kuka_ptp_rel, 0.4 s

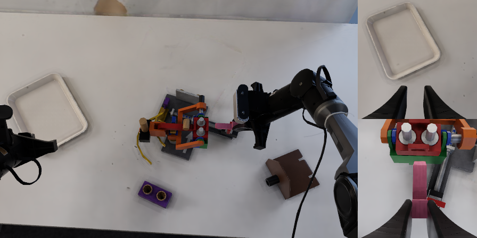R joints 3 106 -73 36 62 -101, 343 -129 128, 1 51 -86, 100 1 1, 14. L joints 7 49 -46 -1 54 0, 228 331 247, 58 12 -81, 17 -99 -3, 17. Camera -1 -14 873, 43 4 -90, 6 -100 -2

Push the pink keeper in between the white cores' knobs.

R: PTP_REL {A1 0.03, A2 -0.08, A3 0.15, A4 0.03, A5 -0.08, A6 -0.01}
R: GRIP(0.0)
L: GRIP(17.0)
